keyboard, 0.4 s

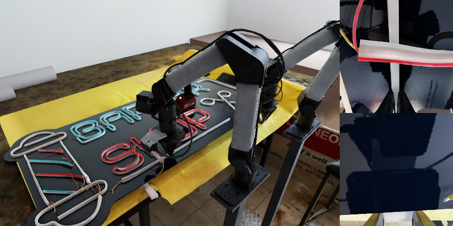R 419 555 851, 3 100 1, 77 -3 64, 30. L 0 522 599, 5 100 -3, -66 6 75, 6. Camera 571, 0 52 85, 100 0 0

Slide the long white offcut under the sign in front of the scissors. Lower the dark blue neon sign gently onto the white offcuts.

R> x30 L> x6
